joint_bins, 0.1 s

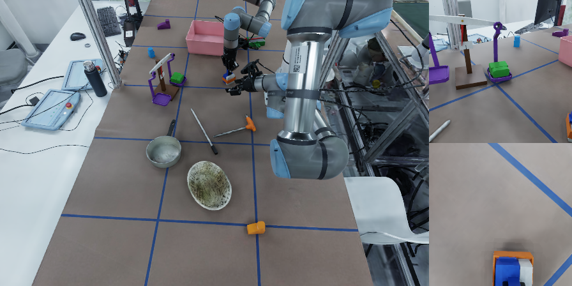R joints 21 -53 100 -94 105 216, 330 -64 72, 0 1 -100, -63 77 1, 13. L joints -1 -98 -108 -153 -45 -37, 322 141 148, 71 -47 -52, -56 -83 0, 78. Camera 366 1136 1015, 2 -59 -81, -100 -4 0

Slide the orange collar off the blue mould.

129 131 129 123 129 124 0 128 121 134 130 129 126 226
